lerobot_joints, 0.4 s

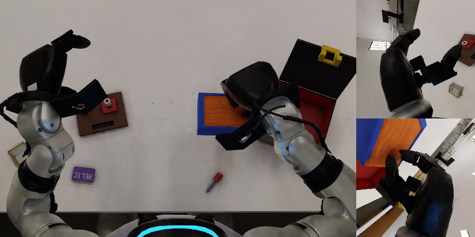R joints -27 -61 24 -30 -32 18 47, 291 -137 134, 6 -9 -99, 78 62 0, 11, tips 6 76 129, 5 95 124, -40 44 61. L joints -26 39 -5 -33 35 57 -39, 340 149 209, 36 -55 -76, -92 -9 -37, 77, tips -9 -40 132, -10 -131 135, -41 -42 56. Camera 0 -15 874, 34 0 -94, -2 -100 -1
{"right_j1.pos": -26.7, "right_j2.pos": -60.9, "right_j3.pos": 24.4, "right_j4.pos": -30.1, "right_j5.pos": -31.6, "right_j6.pos": 18.1, "right_j7.pos": 46.8, "right_grip.pos": 12, "right_thumb_x.pos": 6.2, "right_thumb_y.pos": 75.7, "right_thumb_z.pos": 128.5, "right_index_x.pos": 5.0, "right_index_y.pos": 94.7, "right_index_z.pos": 124.3, "right_middle_x.pos": -40.2, "right_middle_y.pos": 44.3, "right_middle_z.pos": 60.9, "left_j1.pos": -26.3, "left_j2.pos": 38.9, "left_j3.pos": -5.1, "left_j4.pos": -33.5, "left_j5.pos": 34.7, "left_j6.pos": 56.6, "left_j7.pos": -39.1, "left_grip.pos": 82, "left_thumb_x.pos": -8.5, "left_thumb_y.pos": -39.9, "left_thumb_z.pos": 132.0, "left_index_x.pos": -10.1, "left_index_y.pos": -131.2, "left_index_z.pos": 134.7, "left_middle_x.pos": -40.8, "left_middle_y.pos": -41.9, "left_middle_z.pos": 55.8}

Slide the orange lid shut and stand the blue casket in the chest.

{"right_j1.pos": -17.4, "right_j2.pos": -70.1, "right_j3.pos": 12.6, "right_j4.pos": -25.8, "right_j5.pos": -24.4, "right_j6.pos": 12.7, "right_j7.pos": 42.5, "right_grip.pos": 0, "right_thumb_x.pos": 6.2, "right_thumb_y.pos": 76.1, "right_thumb_z.pos": 128.4, "right_index_x.pos": 4.9, "right_index_y.pos": 94.9, "right_index_z.pos": 124.3, "right_middle_x.pos": -40.2, "right_middle_y.pos": 44.3, "right_middle_z.pos": 60.9, "left_j1.pos": -20.6, "left_j2.pos": 46.3, "left_j3.pos": 4.7, "left_j4.pos": -28.9, "left_j5.pos": 30.8, "left_j6.pos": 48.0, "left_j7.pos": -41.1, "left_grip.pos": 70, "left_thumb_x.pos": -7.8, "left_thumb_y.pos": -43.2, "left_thumb_z.pos": 132.4, "left_index_x.pos": -9.4, "left_index_y.pos": -128.0, "left_index_z.pos": 135.1, "left_middle_x.pos": -40.8, "left_middle_y.pos": -41.9, "left_middle_z.pos": 55.8}
